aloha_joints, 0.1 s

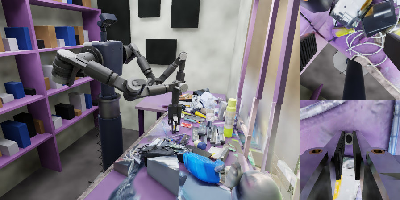R joints -28 103 34 -41 42 92 112, 517 -17 16, 0 0 -100, -92 -38 0, 10. L joints -129 -106 88 -103 23 144 -32, 446 414 151, -8 0 -100, 67 -74 -5, 74. Camera 757 -1145 664, -32 88 -34, 94 35 0
[-2.243, -1.847, 1.532, -1.794, 0.399, 2.521, -0.559, 0.99, -0.490, 1.796, 0.591, -0.718, 0.740, 1.607, 1.956, 0.13]

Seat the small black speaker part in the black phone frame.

[-2.243, -1.847, 1.532, -1.794, 0.399, 2.521, -0.559, 0.99, -0.485, 1.794, 0.594, -0.727, 0.743, 1.618, 1.960, 0.14]
